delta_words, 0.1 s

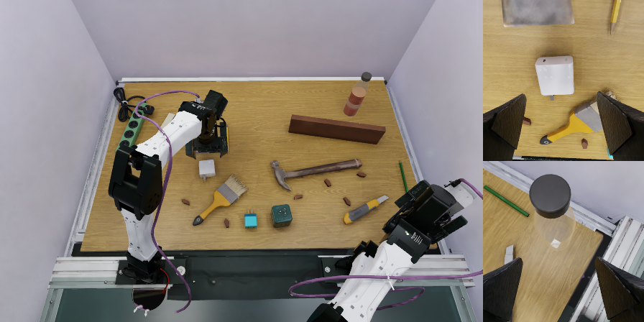R 502 784 288, 74 49 45, 52 -1 -85, 82. L -116 855 522, -6 95 31, 100 4 9, 79. Camera 942, 0 87 50, 100 0 0

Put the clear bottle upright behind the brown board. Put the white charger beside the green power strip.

R right 3 up 1 away 3 tipaway 1 tipright 1 open 1 L left 11 down 10 near 15 tipaway 4 ccw 2 tipright 1 open 1
